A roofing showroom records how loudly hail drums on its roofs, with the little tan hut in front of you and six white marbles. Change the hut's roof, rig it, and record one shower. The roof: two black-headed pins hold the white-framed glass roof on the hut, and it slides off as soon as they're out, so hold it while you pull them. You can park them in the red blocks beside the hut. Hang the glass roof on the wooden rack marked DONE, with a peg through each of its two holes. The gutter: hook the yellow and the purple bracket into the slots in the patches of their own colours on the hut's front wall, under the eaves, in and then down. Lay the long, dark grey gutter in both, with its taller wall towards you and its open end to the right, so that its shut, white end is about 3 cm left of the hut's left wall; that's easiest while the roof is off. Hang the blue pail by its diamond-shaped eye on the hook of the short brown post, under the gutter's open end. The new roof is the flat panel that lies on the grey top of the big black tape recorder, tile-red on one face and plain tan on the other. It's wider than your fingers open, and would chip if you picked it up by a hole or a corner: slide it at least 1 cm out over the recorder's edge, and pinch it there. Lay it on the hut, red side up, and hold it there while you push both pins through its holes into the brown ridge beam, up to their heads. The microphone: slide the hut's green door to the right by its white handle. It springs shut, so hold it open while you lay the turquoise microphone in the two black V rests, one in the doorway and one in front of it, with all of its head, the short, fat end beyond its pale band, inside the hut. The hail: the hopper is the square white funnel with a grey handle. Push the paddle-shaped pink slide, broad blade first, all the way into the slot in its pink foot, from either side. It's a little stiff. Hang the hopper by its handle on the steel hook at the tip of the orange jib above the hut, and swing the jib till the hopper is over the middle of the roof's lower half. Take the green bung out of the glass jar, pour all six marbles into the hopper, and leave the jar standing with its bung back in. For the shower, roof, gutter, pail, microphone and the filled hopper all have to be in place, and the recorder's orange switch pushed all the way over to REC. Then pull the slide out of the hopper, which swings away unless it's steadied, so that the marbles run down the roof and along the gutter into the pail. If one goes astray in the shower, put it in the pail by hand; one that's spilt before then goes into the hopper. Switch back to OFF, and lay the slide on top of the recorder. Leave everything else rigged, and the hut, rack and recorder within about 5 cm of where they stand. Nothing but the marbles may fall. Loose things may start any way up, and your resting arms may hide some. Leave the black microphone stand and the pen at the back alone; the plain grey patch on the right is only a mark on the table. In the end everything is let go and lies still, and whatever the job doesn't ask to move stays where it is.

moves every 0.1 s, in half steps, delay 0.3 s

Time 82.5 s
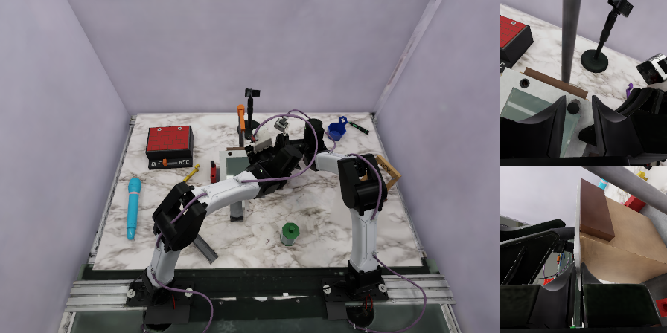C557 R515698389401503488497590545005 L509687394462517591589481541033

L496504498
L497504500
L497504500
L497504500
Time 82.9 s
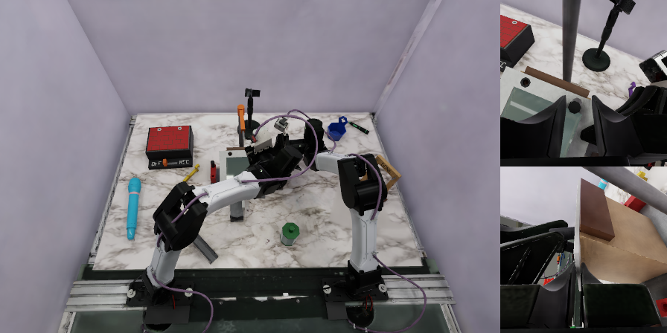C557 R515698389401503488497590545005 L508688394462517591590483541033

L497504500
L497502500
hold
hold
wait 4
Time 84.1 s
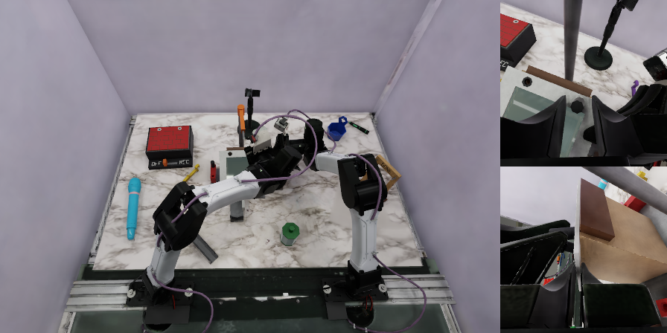C557 R515698389401503488497590545005 L508689394462519590590485541033

L501496501
L501496501
L501496501
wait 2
L500504500501500499500
L499510499503500497500
L499510499
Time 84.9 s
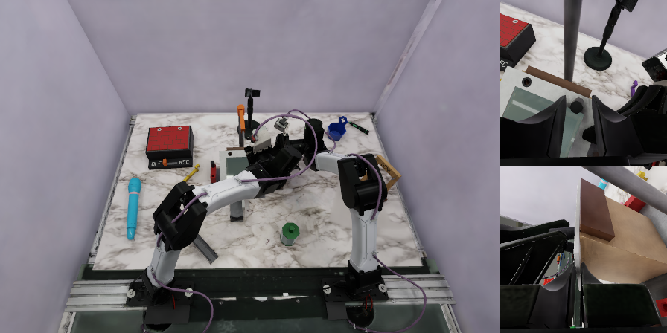C557 R515698389401503488497590545005 L508689394462519591590484541033

L499512499
L497512497
L496512496
L496514496
L495514494
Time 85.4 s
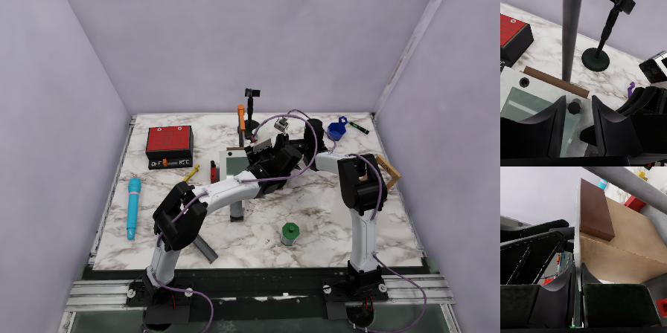C557 R515698389401503488497590545005 L509688394462518591589482541033

L495514494
L495514494
L495514494
L495514494
L496510496
L497506497
L497506497
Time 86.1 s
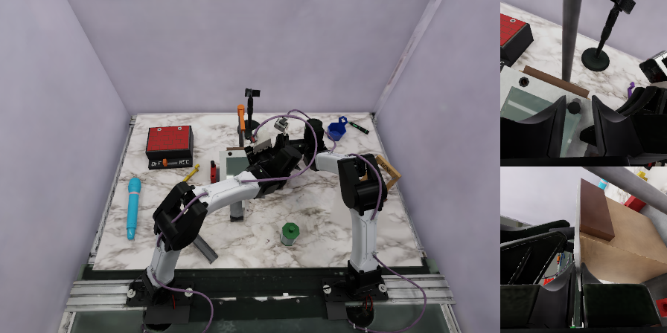C557 R515698389401503488497590545005 L508689394462518591589482541033

L497506497
L497506497
L497506497
L497504497
L497504497
L497504497
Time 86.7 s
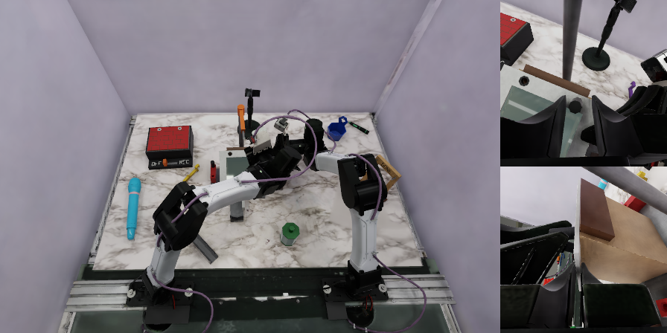C557 R515698389401503488497590545005 L508689394462518591589482541033

L497504497
L497504497
L497504497
L497502497
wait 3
L499496499500500500467
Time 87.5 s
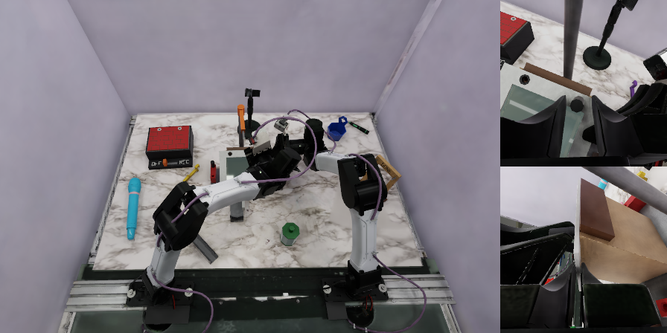C557 R515698389401503488497590545005 L508690394462518591590482541033

L499496499500500500467
L499496499500500500479
L501496499500502497485
L501496499500502497485
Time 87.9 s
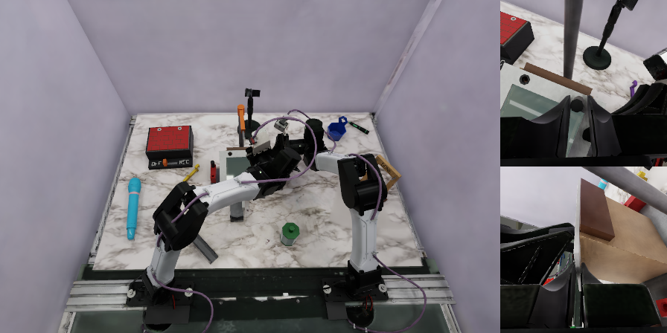C557 R515697389401503488497590544005 L508690394462518591590483541018

L501496499500502497485
hold
hold
hold
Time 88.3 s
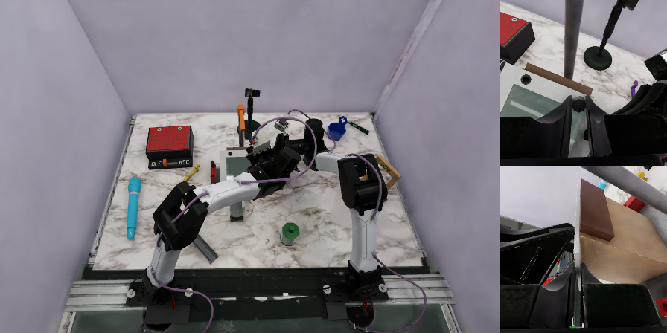C557 R515697389401503488497590544005 L508690394462518591590483541015

hold
hold
hold
hold
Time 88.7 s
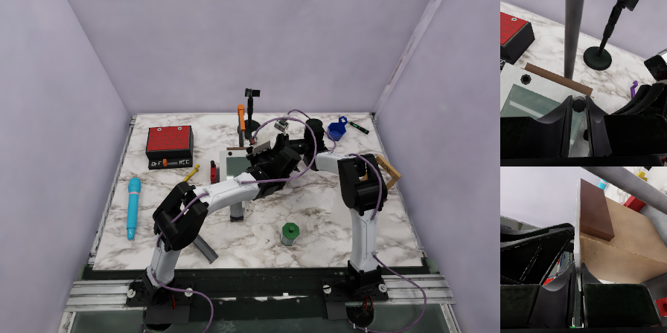C557 R515697389401503488497590544005 L508690394462518591589483541015

hold
hold
hold
L501478492501498501490
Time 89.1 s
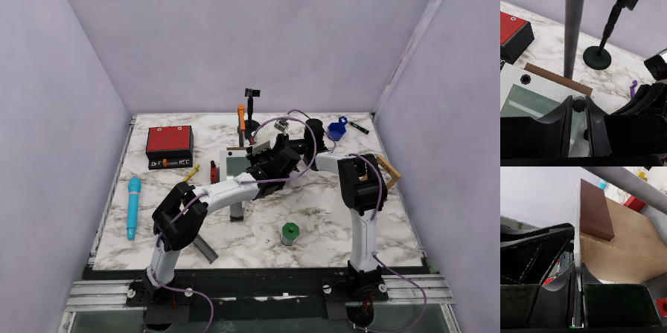C557 R515697389401503488497590544005 L508690394462518591590482541015

L501458483
L497440476503496500490
L493426471504494502490
L491416463504494504490
L488412460504492504490
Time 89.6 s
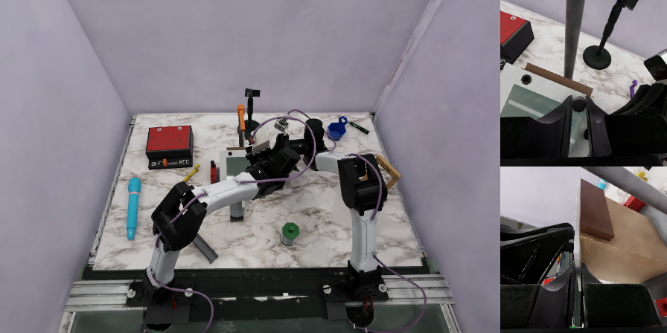C557 R515697389401503488497590544005 L508689394463519591590482541015

L486408457504492504490
L484406455504492504490
L488416462505494503490
L492426470505494503490
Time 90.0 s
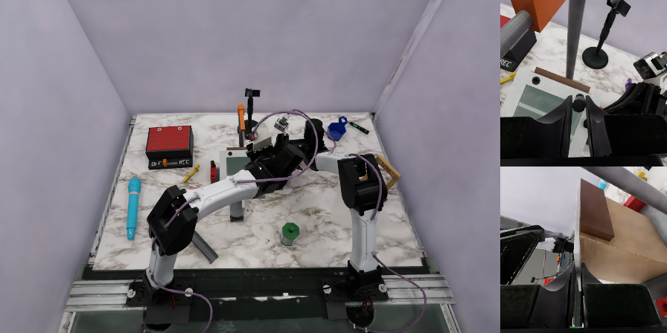C557 R515697389401503488497590544005 L509680389464521591590483539015

L491450481507492505490
L488466489507492505490
L488480495508492506490
L490484498508492506490
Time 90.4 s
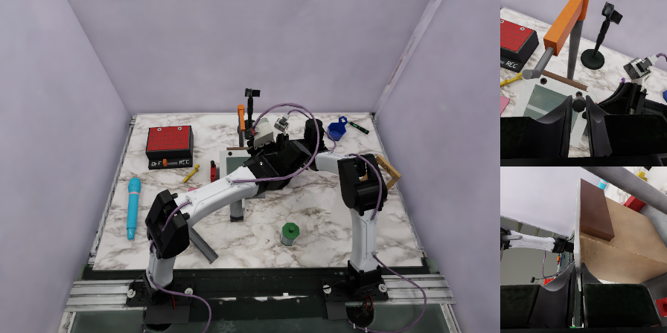C557 R515698389401503488497590544005 L509670384465522591590482539015

L492484499507492505490
L492484499507492505490
L492484499508492503490
L493482501508492503490
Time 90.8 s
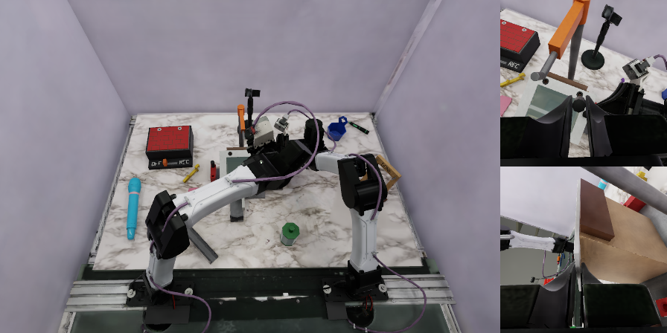C557 R515698389401503488497590544005 L509669383465522591590482539016

L496480501510492502490
L496480501510492502490
L496480501510492502490
L496480501510492502490
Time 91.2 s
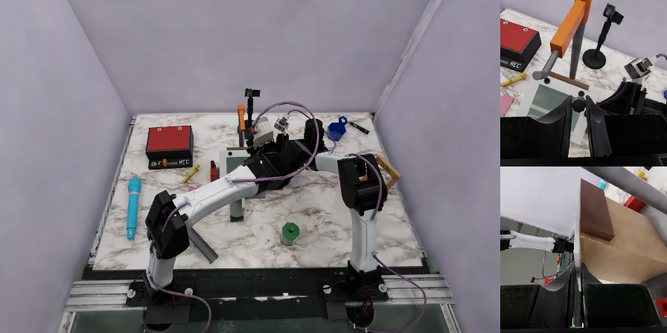C557 R515698389401503488497590544005 L509669383465522591590483539016

L496480501511492504490
L496478501511492504490
L496480501510494505490
L496480501508494503490
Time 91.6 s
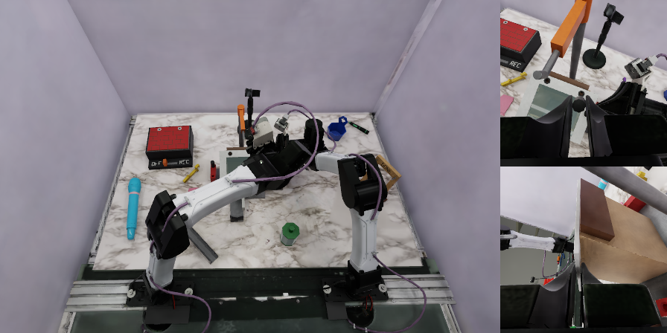C557 R515698389401503488497590544005 L509669382465522591590483539016

L496480501510494502490
L496480501510494502490
L496480501510494502490
L496480501508494503490
L496480501508494503490
L496480501508494503490
L496480501508494503490
L496480501508494503490
L496480501508494503490
L496482501508494503490
L499484501507494502490
L499490501504496502490
L500496503
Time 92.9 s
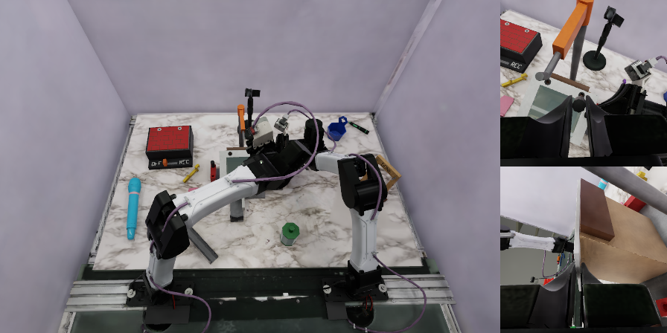C557 R515698389401503488497590544005 L508668383464521591590482540016

L501504501
L501506501
L501506501
R503488482493500498496 L501506501
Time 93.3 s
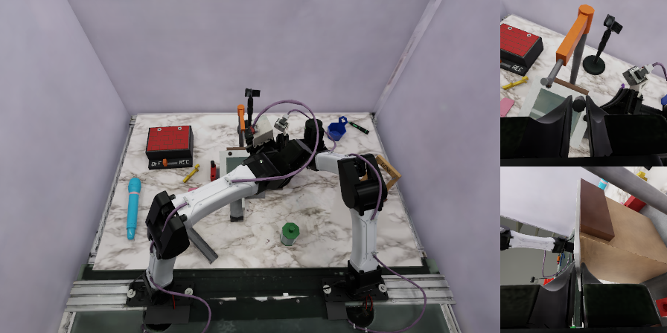C557 R515698389401503488497590544005 L508666383462519591589481541016

R505474463485502495496 L501506501
R528454468492506497496 L501506501
R551430482503512497496 L501506501
R574418502516518500496 L501506501
R591422513521524500496 L501506501
R601436515518526500496 L504508502
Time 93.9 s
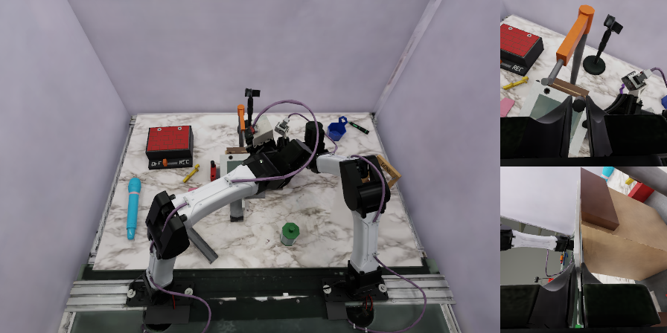C557 R516697385401504488499591541005 L508666383462518591589481541016

R573460507510520499496 L504510502
R569468500509518498496 L504510502
R573468495511518498496 L504512502
R588460491514522498496 L504512502
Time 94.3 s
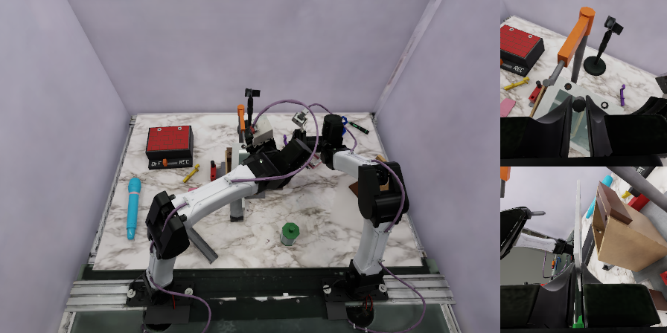C557 R528687387400504499503585552005 L507665383462518591589482541016

R575460495513518499496 L504512502
R577462491514520498496 L504512502
R576468483516518497496 L504512502
R586472477516522497496 L504512502
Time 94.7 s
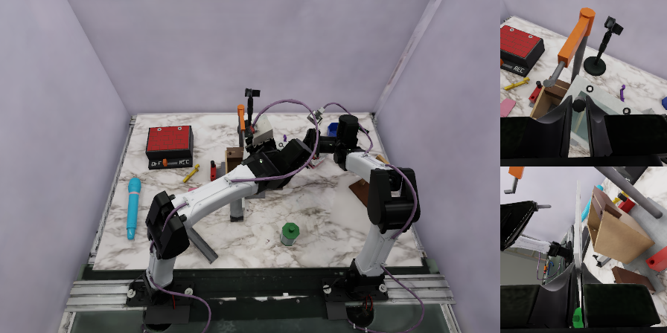C557 R538684388401505509510581557005 L507665382462518591589482541016

R572472482511518498496 L504512502
R574472478514518498496 L504512502
R573476473516518497496 L504512502
R580480467516520497496 L504512502
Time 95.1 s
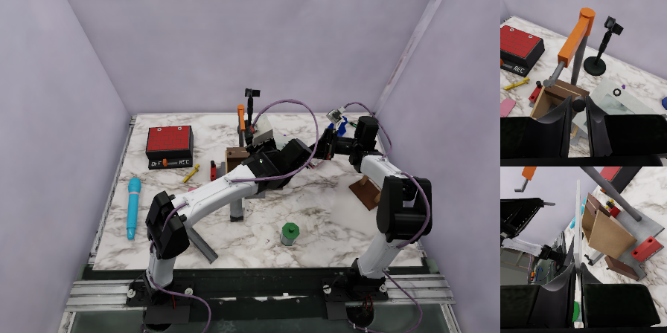C557 R550681387402506521518575564005 L507665382462518591589482541016

R592478462519526494496 L504510502
R592480456522526491496 L503508500
R578484455520522493496 L501504501
R575492452519522491496
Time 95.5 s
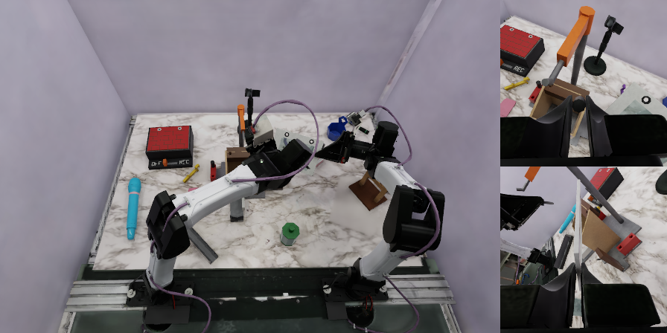C557 R562679385406506533528568568005 L508666383462518591589482541016

R574498448519524491496
R565500450515520492496
R564502446516522491496
R563504444519524488496
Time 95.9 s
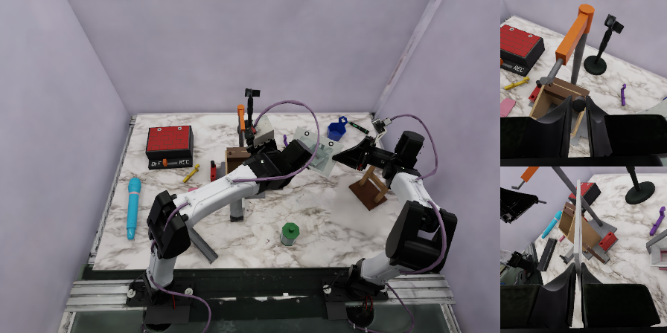C557 R575677381412507548543556571005 L508666383462518591589482541016

R550508445515520492496
R553510442516522491496
R553512442518522487496
R540512449513518491496
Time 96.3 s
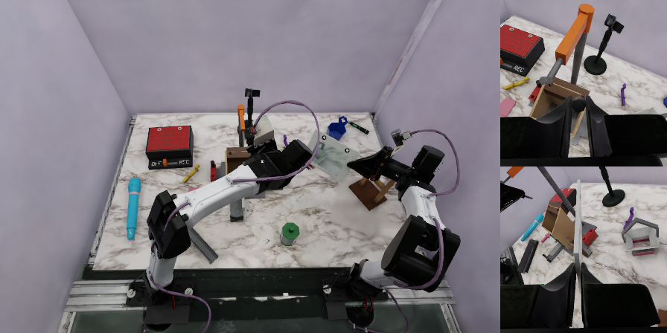C557 R587678374422508562558545568005 L508666383462518591589483541016

R542518445516520488496
R538526440518522487496
R529524448513516491496
R534526448516520485496
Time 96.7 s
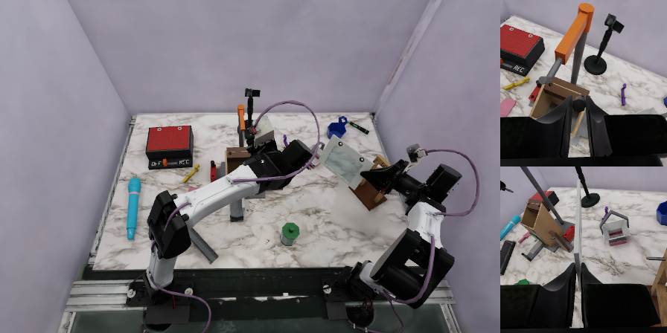C557 R597681367434509574573531561005 L508666383462518591589483541016

R534528451518520481496
R521528455513516488496
R521532457513516488496
R515530466513512488496
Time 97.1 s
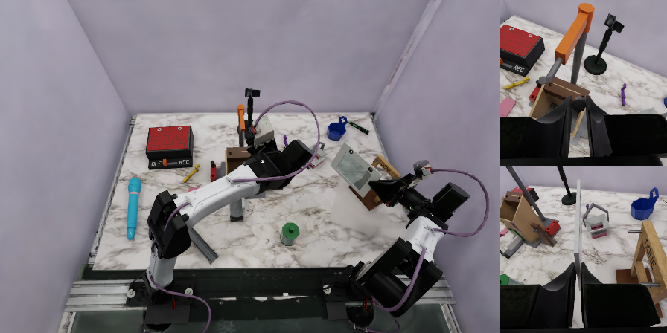C557 R603685361445509583582520553005 L508666383462518591589483541016

R515534466513512488496
R515526471513510488496
R518506487510504491496
R517498498507498496496
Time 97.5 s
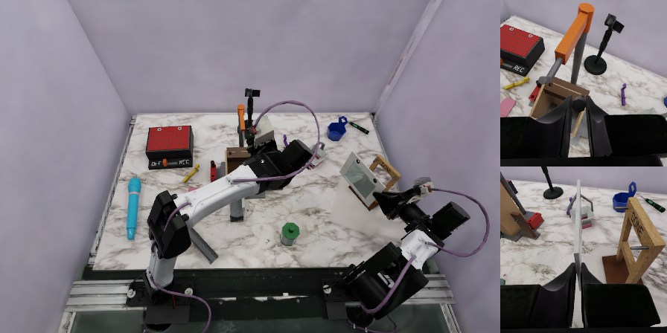C557 R607692355456509589590510543005 L508666383462518591589483541016

R517492504505496503496
R518490505504496507496
R519480507504496504496
R519476507502496506496
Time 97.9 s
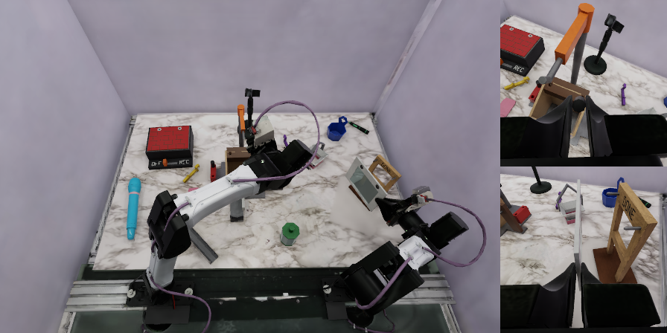C557 R610697353461509592592505539005 L508666383462518591589483541016

R519476507504498507496
R514482504502498509496
R507486499501498510496
R503488497501498510496
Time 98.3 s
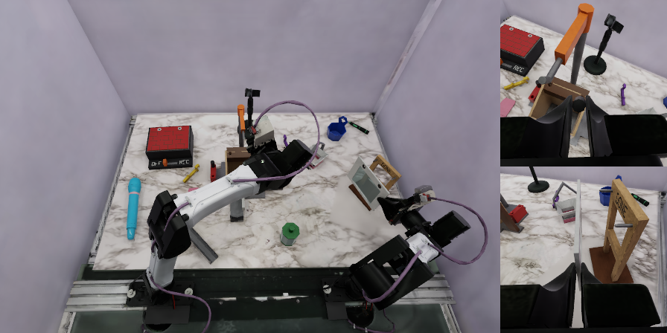C557 R613697355461510592592504539005 L508666383462518591589482541016

R502486496501498510496
R502484496501498510496
R502484496501498510496
R502484496501498510496
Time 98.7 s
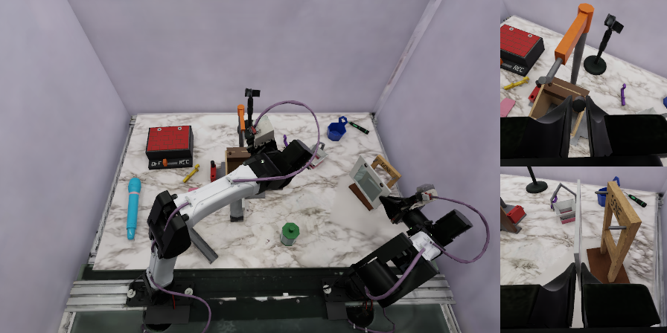C557 R614697355461509592592504539005 L508666383462518591589482541016

R502484496501496510496
R502486496501498510496
R502484496501498510496
R499484496502498509496
R499484496502498509496
R499484496502498509496
R498486494501496510496
R498488494501496510496
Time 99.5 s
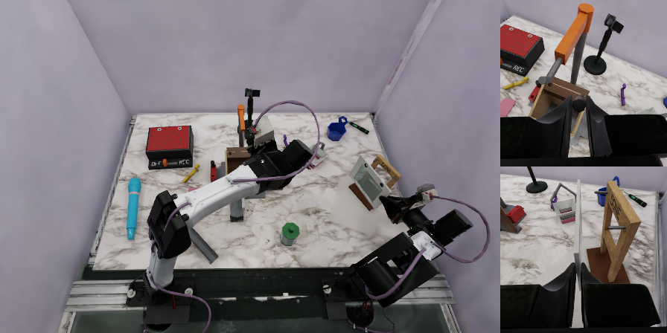C557 R615697355461509592592504539005 L508666383462518591589482541016

R498488494499496511496
R499486496501498510496
R499484496501498510496
R499484496502498509496
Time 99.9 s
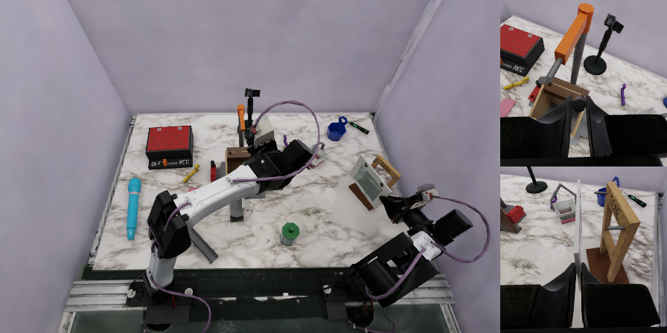C557 R615697355461509592592504539005 L508666383462518591589482541016

R499486496502498509496
R499486496502498509496
R498488494501498510496
R496490493499496511496
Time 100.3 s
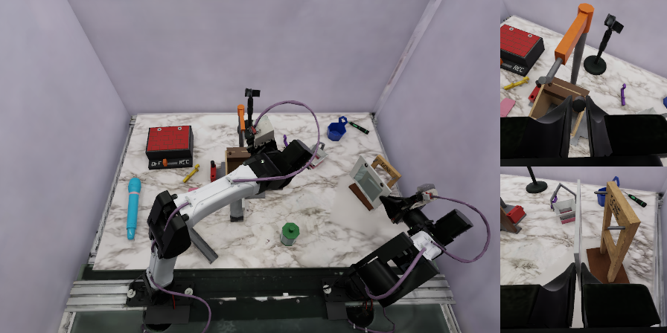C557 R615697355461509592592504539005 L508666383462518591589482541016

R496490493499496511496
R496490493499498511496
R499486496501498510496
R499484496501498510496
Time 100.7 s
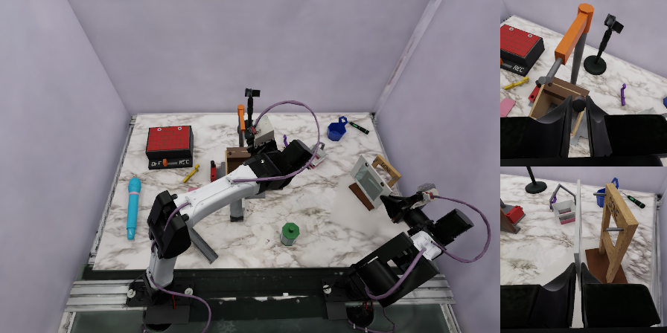C557 R615697355461510592592504539005 L508666383462518591589482541016

R499484496502498509496
R510484502499498508496 L501518507
R521484508497498505496 L502536514499498499490
R526486512497498505496 L503552521496498498490
R528488513498500507496 L505554527496498496490
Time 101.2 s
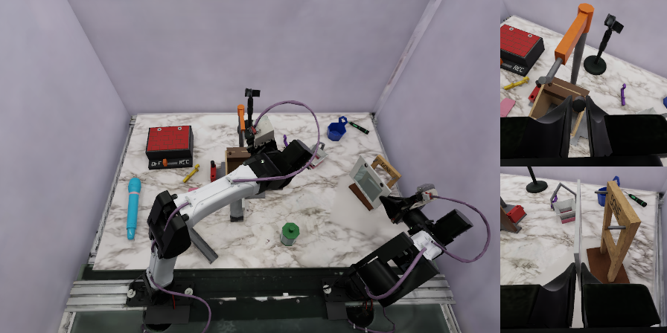C557 R615697355461510592592504539005 L508666383462518591589482541016

R517496504498500507496 L503542524496498496490
R510494502498500507496 L503540521495498494490
R508490501498500507496 L506536519496500493490
R506488500500500506496 L506534519496500493490
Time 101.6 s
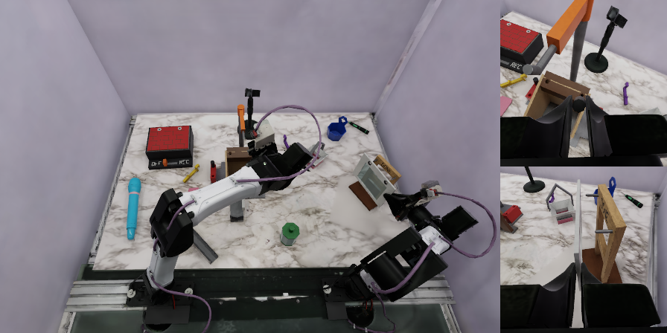C557 R618696357461510591592504539005 L508673385460519590589483543016

R504488499499502508496 L503528516498500494490
R504490499499502508496 L502526514
R504490499499500508496 L502524511
R502492496499500508496 L505526512496502496490
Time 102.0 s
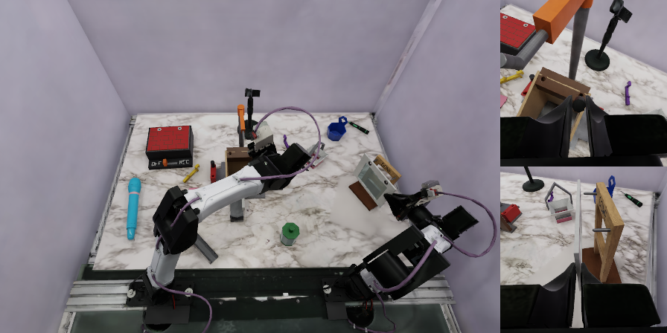C557 R619697357461511591592504539005 L509678387460521589588482544016

R502494496498500510496 L503526513
R500492497498500510496 L503526513
R500492497498500510496 L503526513496500498490
R500492497498500510496 L504520510
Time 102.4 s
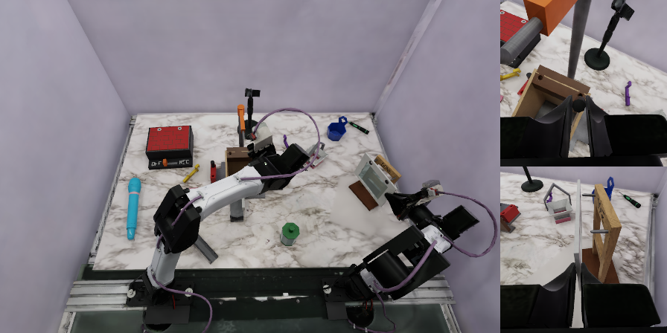C557 R619696358461511591592503539005 L509680388460521589588481544016

R502492496498500510496 L502516509
R502492496498500510496 L502506506
R500492497498500510496 L501500504
R501490499498500510496 L501498504
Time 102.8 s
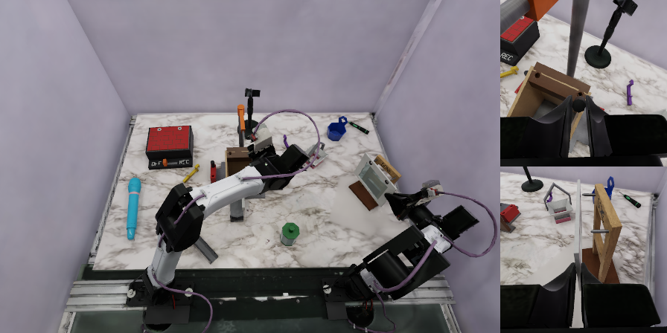C557 R619697358461511591592503539005 L509684390459522589587481545016

R501490499499500508496 L501498504
R503490497499500508496 L501500504
R503490497499500508496 L501498504
R503490497499500508496 L501498504
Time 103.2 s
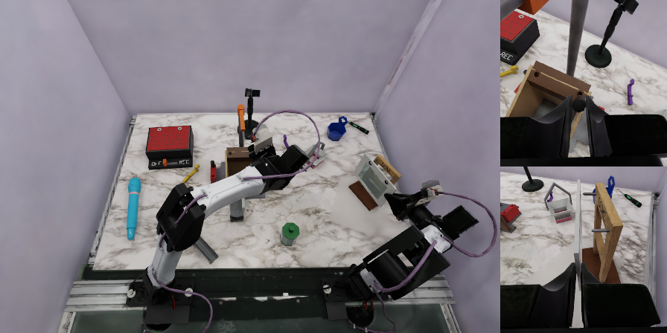C557 R619697358461511591592503539005 L509684390459522589587482545016

R503490497499500508496 L501498504
R501490499499500508496 L501500504
R501490499499500508496 L501498504
R501490499499500508496 L501498504
R503490497499500508496 L501498504
R503490497498500510496 L501498504
R503492497498500510496 L501500504
R501490499498500510496 L501498504
R503490497499500508496 L500498503
R503490497499500508496 L501498501
R503490497499500508496 L501496501
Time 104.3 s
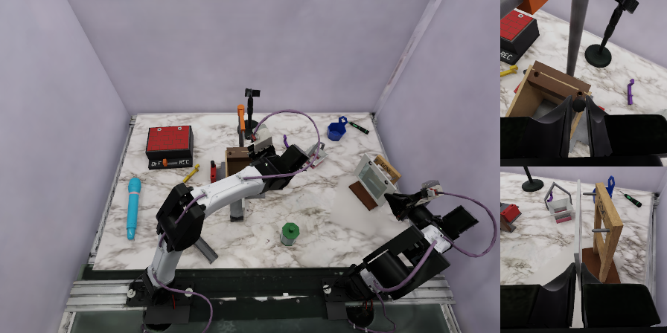C557 R619697358461511591592503539005 L509684390460523589587481545016

R501490499499500508496 L501496501
R501490499499500508496 L501496501
R503490497499500508496 L501496501
R503490497499500508496 L501496501
R503490497499500508496 L501496501
R501490499498500510496 L501496501
R503490500498500510496 L498498507
R503492500499500508496 L494500511
R503492500499500508496 L494502511
R504492499499500508496 L495506510
R503492500499500508496 L498510507
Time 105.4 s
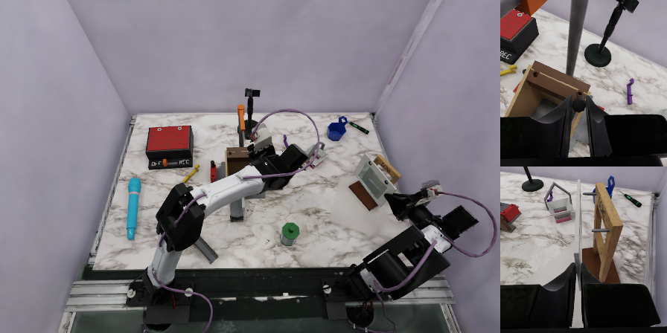C557 R619697358461511591592503539005 L509684390460524588587481545016

R503492500499500508496 L499512501
R501492499501498507496 L499512499
R501492499500498506496 L496514498
R501492499500498506496 L497514497
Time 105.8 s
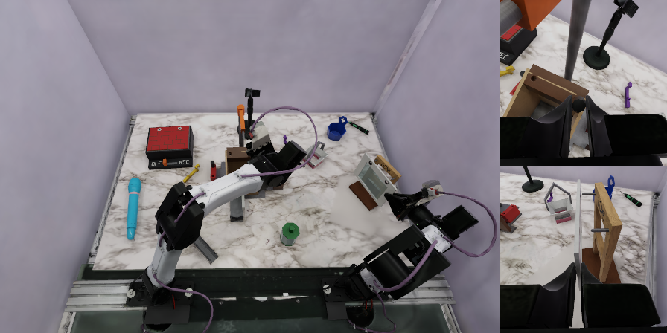C557 R619697358461511591592504539005 L508684392460523588587478545016

R500490500500498506496 L496514496
R500490500 L496514496
R501490499500500506496 L496514496
R501490499500500506496 L495514497
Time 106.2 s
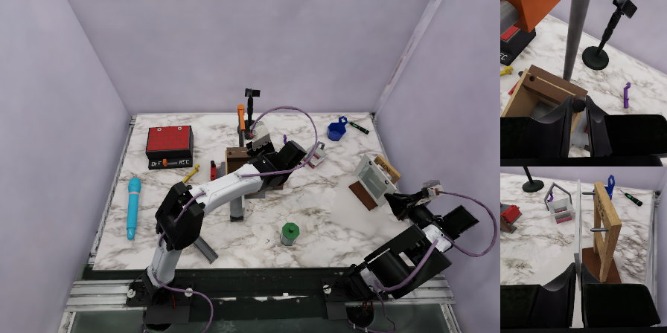C557 R619697358461511591592505539005 L509684393460523589586478545016

R501490499500500506496 L496514496
R501490499 L497512497
R501490499 L497506497
R501490499 L497506497
